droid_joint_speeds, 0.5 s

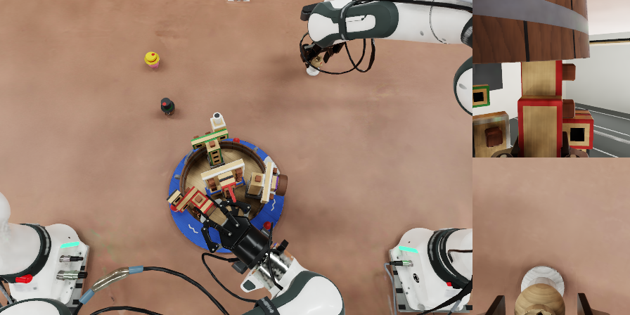R joints 28 40 -7 -96 8 135 0, 627 -268 48, 0 0 -100, 31 -95 0, 66. L joints 49 -62 -138 -83 21 63 49, 101 78 209, 64 77 -1, -77 64 1, 32. Camera 0 1 849, 32 1 -95, 1 -100 0

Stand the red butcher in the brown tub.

[0.00, 0.00, 0.00, 0.00, 0.00, 0.00, 0.00, 0.25, 0.02, -0.03, -0.02, 0.02, -0.02, 0.01, -0.02, 1.00]
